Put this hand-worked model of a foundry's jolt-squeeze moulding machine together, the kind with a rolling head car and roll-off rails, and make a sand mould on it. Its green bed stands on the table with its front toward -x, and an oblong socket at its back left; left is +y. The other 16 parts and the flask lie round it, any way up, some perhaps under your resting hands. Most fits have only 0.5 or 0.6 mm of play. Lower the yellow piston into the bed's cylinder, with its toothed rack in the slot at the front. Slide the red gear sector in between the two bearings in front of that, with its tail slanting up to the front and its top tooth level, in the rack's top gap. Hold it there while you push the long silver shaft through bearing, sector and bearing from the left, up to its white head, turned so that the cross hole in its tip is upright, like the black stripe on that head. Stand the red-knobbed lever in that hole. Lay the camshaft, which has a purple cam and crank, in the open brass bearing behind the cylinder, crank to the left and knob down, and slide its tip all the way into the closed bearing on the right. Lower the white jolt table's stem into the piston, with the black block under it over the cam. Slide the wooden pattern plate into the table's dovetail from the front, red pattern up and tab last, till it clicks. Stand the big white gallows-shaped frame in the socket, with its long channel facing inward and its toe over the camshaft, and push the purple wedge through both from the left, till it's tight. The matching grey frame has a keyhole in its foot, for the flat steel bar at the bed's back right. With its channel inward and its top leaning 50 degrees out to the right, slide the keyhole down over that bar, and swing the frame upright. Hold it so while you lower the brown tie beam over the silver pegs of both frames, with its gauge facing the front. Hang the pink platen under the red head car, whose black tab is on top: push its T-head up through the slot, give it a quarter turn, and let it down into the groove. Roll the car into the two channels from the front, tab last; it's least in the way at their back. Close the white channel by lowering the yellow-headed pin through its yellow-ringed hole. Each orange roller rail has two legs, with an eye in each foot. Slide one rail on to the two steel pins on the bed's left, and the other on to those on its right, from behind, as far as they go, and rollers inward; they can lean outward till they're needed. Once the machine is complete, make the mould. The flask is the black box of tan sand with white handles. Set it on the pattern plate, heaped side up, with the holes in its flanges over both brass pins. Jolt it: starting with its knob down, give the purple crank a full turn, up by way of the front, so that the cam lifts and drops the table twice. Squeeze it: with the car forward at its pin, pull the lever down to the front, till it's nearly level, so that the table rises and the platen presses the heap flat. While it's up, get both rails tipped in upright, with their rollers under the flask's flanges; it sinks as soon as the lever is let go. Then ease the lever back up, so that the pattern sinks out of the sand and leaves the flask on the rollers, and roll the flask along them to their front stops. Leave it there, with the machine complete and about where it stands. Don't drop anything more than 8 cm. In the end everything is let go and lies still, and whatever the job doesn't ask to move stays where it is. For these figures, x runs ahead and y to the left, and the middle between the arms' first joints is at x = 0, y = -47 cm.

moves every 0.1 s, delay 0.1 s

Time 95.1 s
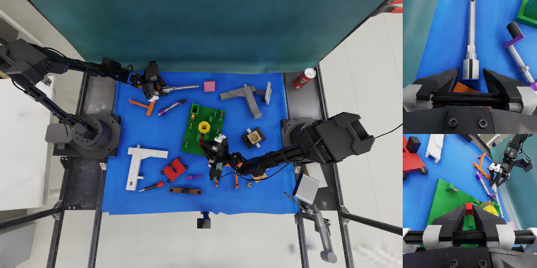C578 R503682278420534550514429569012 L461698348566574511517499401048

hold
hold
hold
L500500500501500500460
L500500500500500500460
L500501500500499500466
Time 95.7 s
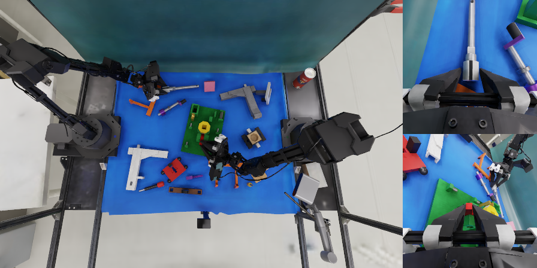C578 R503682278420534550514429569012 L461698348566574511516500401031

L499500500500500500473
L499500500500500500473
L499501500500500500473
hold
hold
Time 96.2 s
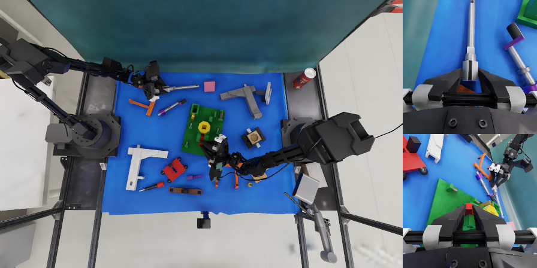C578 R503682278420534550514429569012 L461698348566574511516500401027

hold
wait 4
L500492499
L500483499
L504467493501502499490
L508455487504504498490
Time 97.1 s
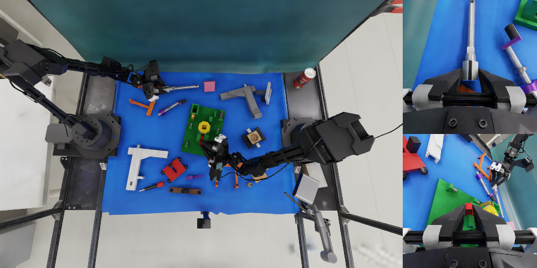C578 R503682278420534550514429569012 L461696347566575510517498401027

L513452466506508495490
L516456447507512494490
L513463435507513493490
L509468430506513493490
L500476429504513493490
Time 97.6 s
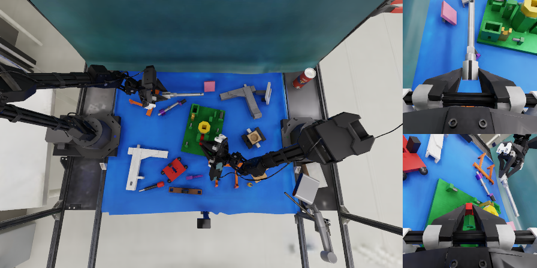C578 R503682278420534550514429569012 L466678328573568505503505400027

L493483428502513494490
L484503436498511499490
L476521443496509505490
L477532461495505508490
L481534475495503508490
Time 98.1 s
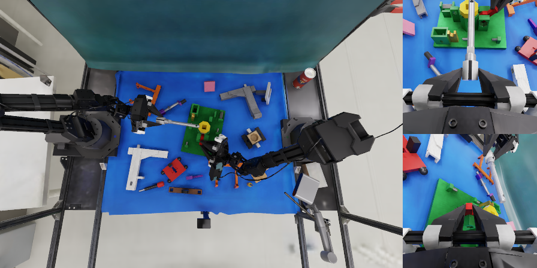C578 R503682278420534550514429569012 L460679297573567490483504402027

L490530487496501505490
L497523496497499502490
L501517499498498501490
L501514499498498501490
L500510498
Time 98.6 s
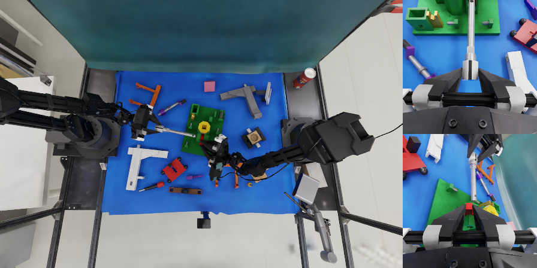C578 R503682279420534550514429569012 L458688295570570488481502402027

L499508498
L499505498
L499503498
L499502498
L499502498
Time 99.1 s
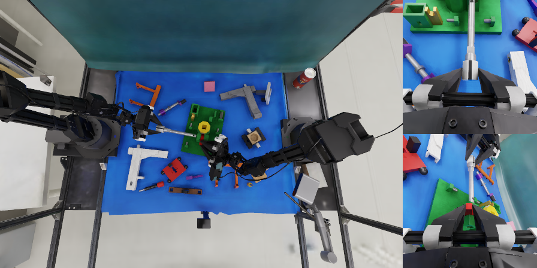C578 R503682279420534550514429569012 L459690295570570488482501402027

L498502499
L498502498
L499501498
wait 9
L502500501
L504500499501499501490
R500500501 L506500499
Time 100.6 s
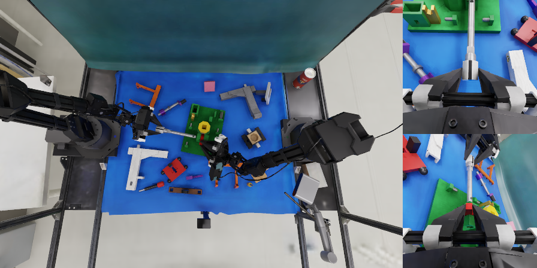C578 R503682279420534550514429569012 L458691294569571487482500402028

R500500502 L509499500
L511498501
L512497501
L513497501
L514495501
